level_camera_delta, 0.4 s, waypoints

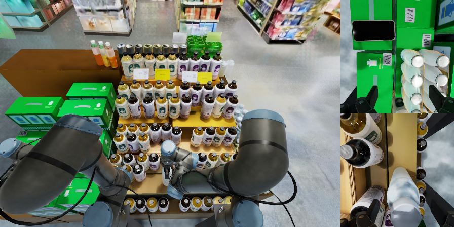R -2 989 358, 0 100 0, 1 0 -100, 87. L -646 891 329, 0 99 11, -8 -11 99, 88. Camera 1259, 1 77 64, 100 -2 0

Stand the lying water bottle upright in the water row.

R500500501500500501478 L500500500500500500499
